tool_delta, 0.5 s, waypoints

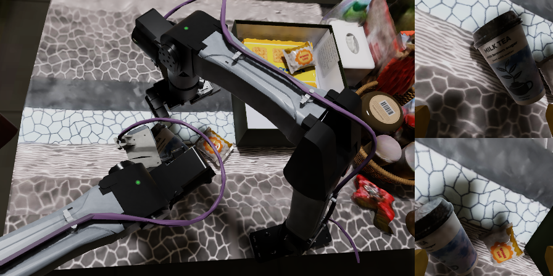R 18 579 320, 3 99 15, 85 -10 51, 93. L -34 598 168, -6 85 52, 89 -19 41, 93. Camera 730, 12 92 37, 99 -13 0

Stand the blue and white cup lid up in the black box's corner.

R488420550515495454501 L464539534502531460501
